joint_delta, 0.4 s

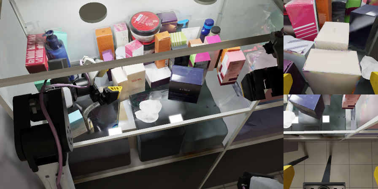R joints -21 63 91 -91 -10 -18, 194 -274 312, 48 -1 -88, -2 -100 0, 94. L joints 0 118 67 10 65 38, 453 76 106, 31 -91 -27, -95 -32 1, 93. Camera -101 97 820, 55 -12 -83, -22 -98 0

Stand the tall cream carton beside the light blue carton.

L481513502535478473501
